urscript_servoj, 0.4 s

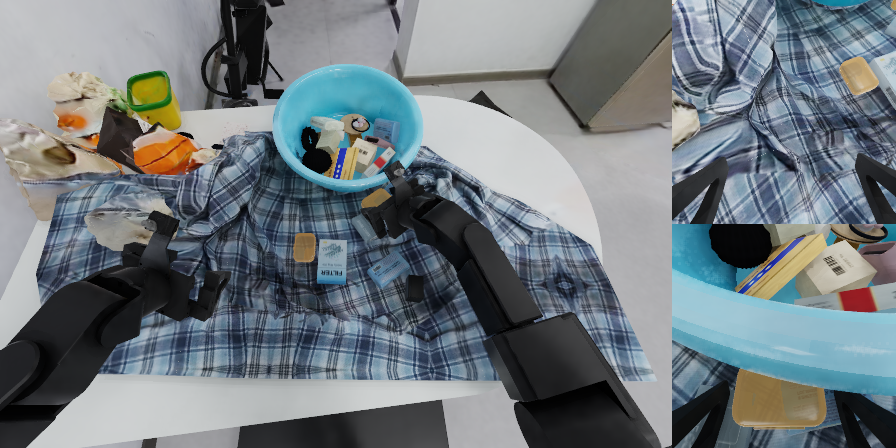R joints -10 9 17 -82 -9 23 34, 580 -72 35, 65 49 -58, 62 -78 4, 81. L joints -19 -45 -18 126 33 15 -46, 400 245 115, 62 -23 -75, -36 -93 0, 100. Torso joints 57. Base. Camera 219 24 569, 50 0 -87, 0 -100 0
servoj([-0.1730, 0.1658, 0.2965, -1.4348, -0.1590, 0.4045, 0.5885]) # right
rq_move(47) # right
servoj([-0.3305, -0.7939, -0.3086, 2.1916, 0.5797, 0.2651, -0.8083]) # left
rq_move(1) # left
set_torso([0.057])
set_base([0.000, 0.000, 0.0000])

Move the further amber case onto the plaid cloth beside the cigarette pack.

servoj([-0.1734, 0.1640, 0.2985, -1.4342, -0.1568, 0.4029, 0.5850]) # right
rq_move(70) # right
set_base([0.000, 0.000, 0.0003])
